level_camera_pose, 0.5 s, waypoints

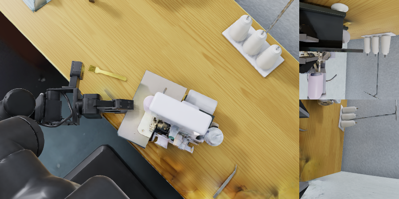R 228 884 -123, 60 28 75, 78 -2 -62, 107. L -57 951 192, 100 -1 0, -1 -100 2, 29. Camera 1053, 0 98 22, 100 0 0
R557721219560528575578498438107 L486738298600499500499400502029

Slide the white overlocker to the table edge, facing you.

L480738299600499500499400501030
